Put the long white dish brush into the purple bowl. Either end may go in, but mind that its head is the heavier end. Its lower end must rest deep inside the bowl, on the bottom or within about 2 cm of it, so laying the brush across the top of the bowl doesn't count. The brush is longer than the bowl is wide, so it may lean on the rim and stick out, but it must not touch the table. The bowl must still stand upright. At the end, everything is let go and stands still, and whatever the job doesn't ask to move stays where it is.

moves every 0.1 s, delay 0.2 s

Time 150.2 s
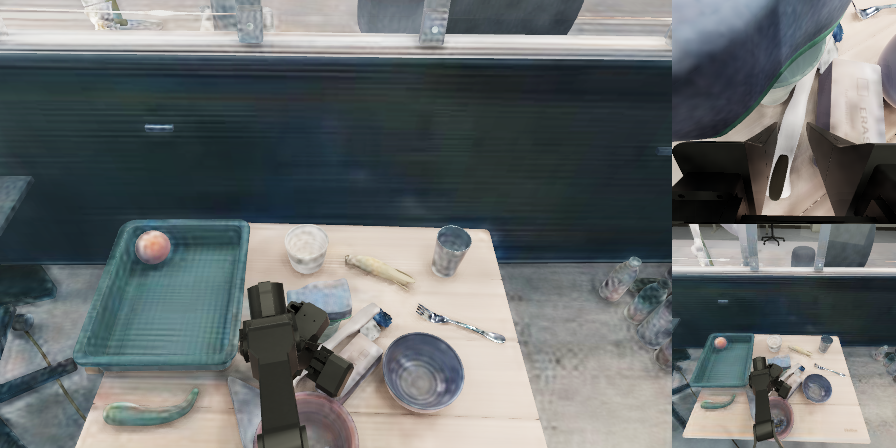C547 R495698350535585539582493443032

R504501498
R504500498
R503501498
R503500498500500500495
R504500498500500500495
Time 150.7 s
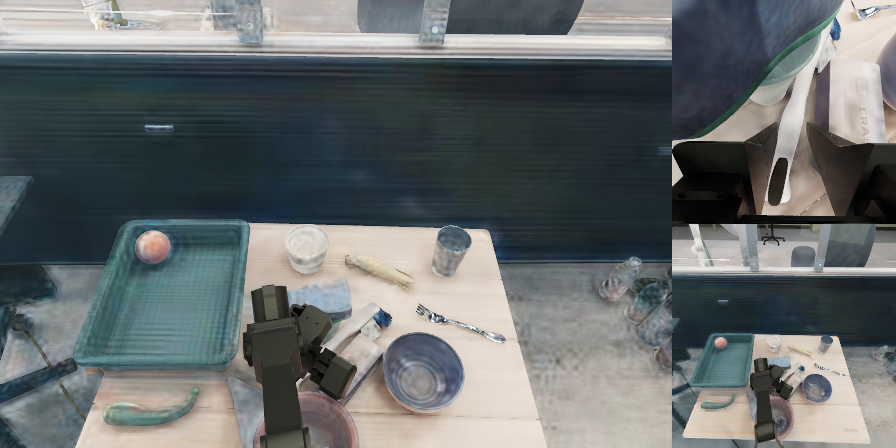C547 R496699349535585539582492444032

R505500498
R503500498
R503501497
R503500498
R503501500
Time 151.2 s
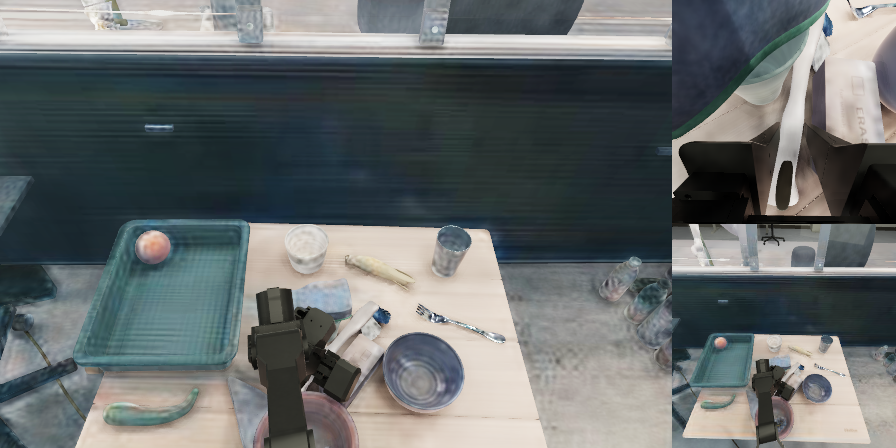C547 R498699348535585539582492444027

R501502502
R501503502501500499500
R500502502
R501503501501501500500
R501504501501502501500
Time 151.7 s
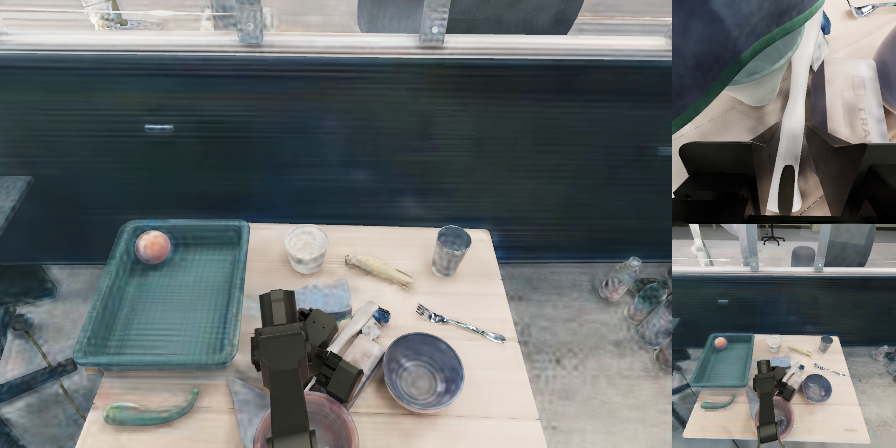C547 R499700349536585539582492443027

R500502501
hold
hold
hold
hold
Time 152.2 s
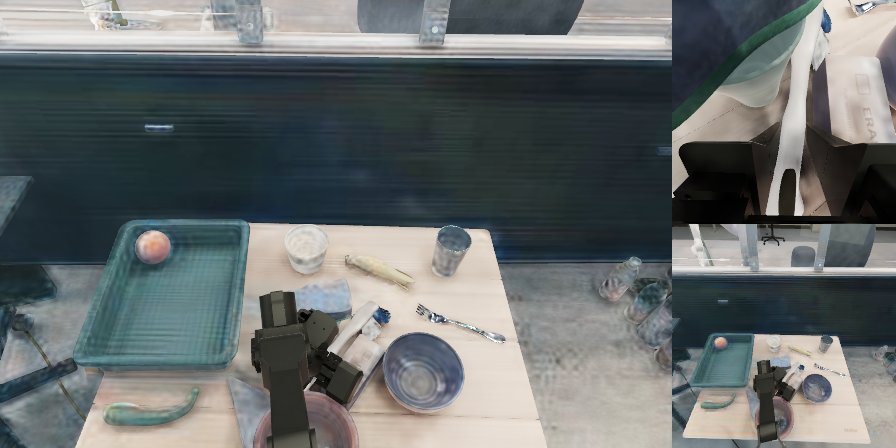C547 R499701349536584540581493442027

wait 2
R501500500500500500495
R501501501500500500495
R500501501500500500474
R500501500500500500475
R500501500500500500479
R500501499500500500480
R500501500500500500480
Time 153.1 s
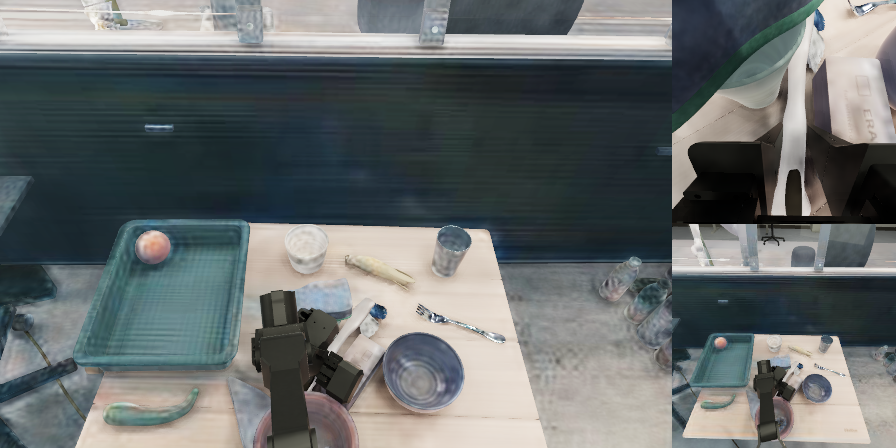C547 R499701349536584540581493442020

hold
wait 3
R500497499501499503490
R500493499503499506490
R501489499504499508490
R500487499505499510490
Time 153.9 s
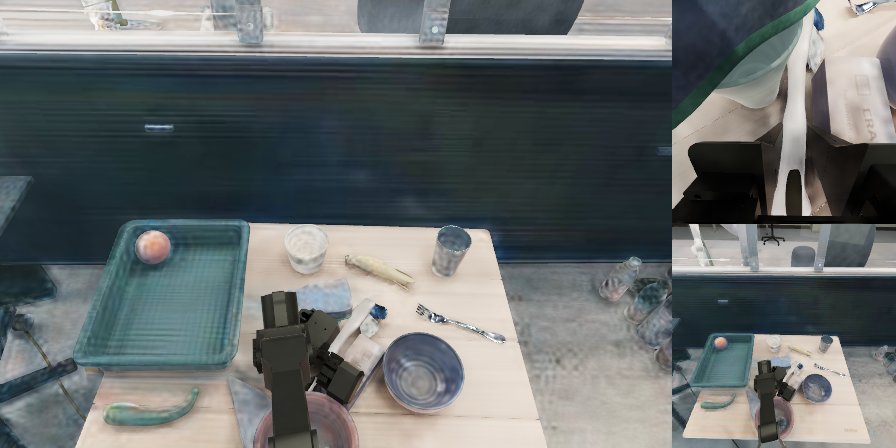C547 R500700349532585541582497442020

R501487499504501510490
R501487500504503509490
R502488500503504508490
R502488500503505508490
R503489501503506508490
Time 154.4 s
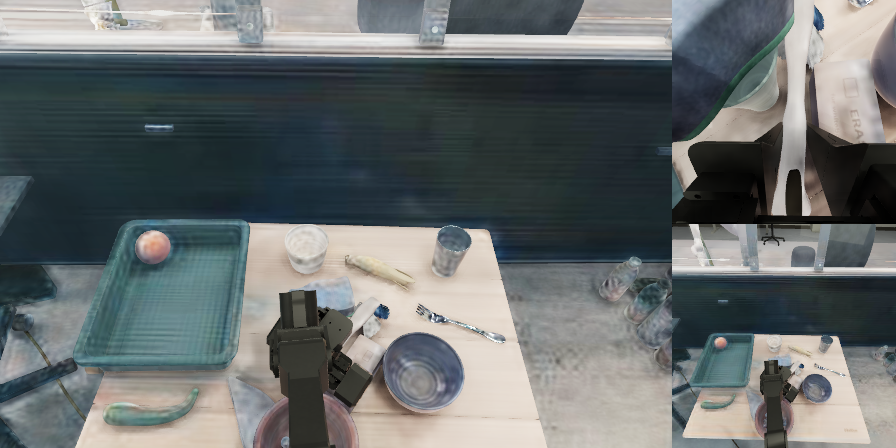C547 R500695348521586546580511441020

R504489501503506507490
R505488502504506506490
R505487502504506505490
R506486501503506503490
R507485501503506502490
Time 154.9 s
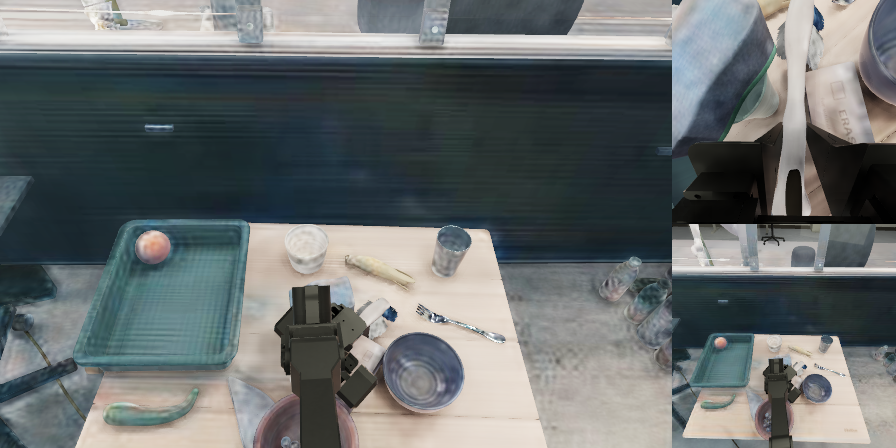C547 R502691349516586548571523434020

R508484500503504500490
R509484499503502499490
R506489499
R502495500
R500498501
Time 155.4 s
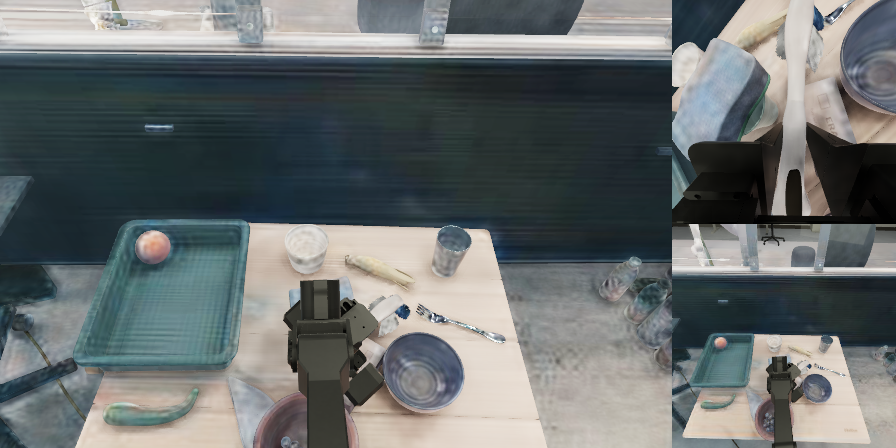C547 R505685349518585550566527430020

R500498500
R501498500
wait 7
R508482493500498497490
R516464487499495494490
R515470486498494494490
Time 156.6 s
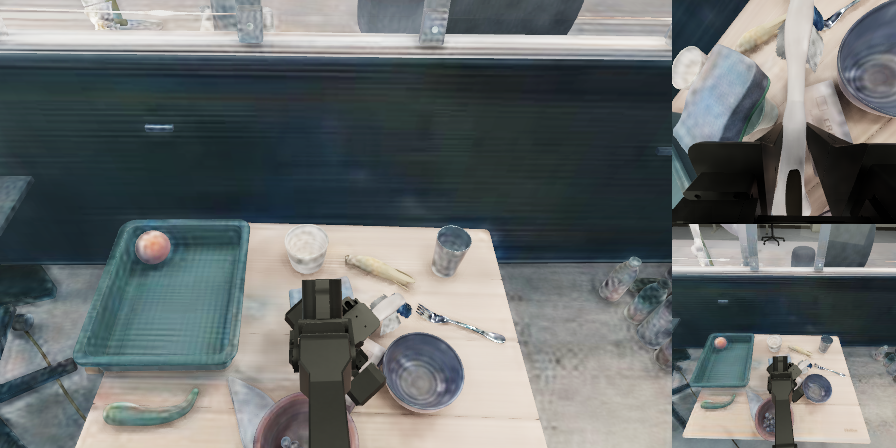C547 R506683348518584550567527431020

R510486488497495497490
R508496488496496498490
R508495489496495498490
R508494489497495498490
R508494489497495498490
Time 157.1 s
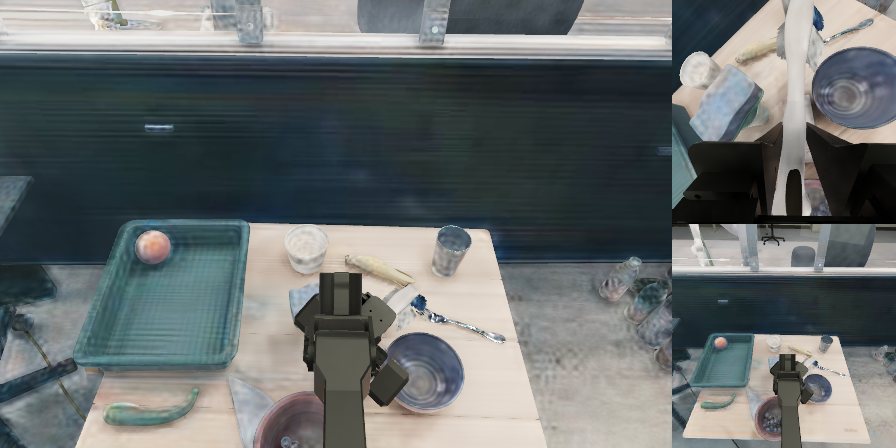C547 R513672342520585549575519436020

R508495488496495499490
R508497488495495499490
R507497488494495500490
R507496488494495500490
R508496487495495500490
